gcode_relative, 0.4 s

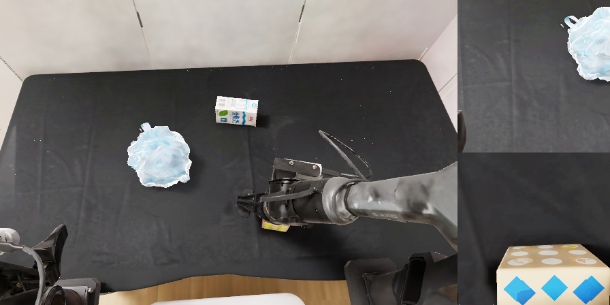R 177 -107 44, 24 -7 -97, -24 -97 1, 99. L 95 293 247, 79 -4 -61, -3 -100 2, 99. Camera -6 3 684, 45 -2 -89, -5 -100 0

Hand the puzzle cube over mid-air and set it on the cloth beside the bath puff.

T1 G91 G1 X0.0 Y0.4 Z0.4 A-0.1 B-0.1 C0.1 S95.6
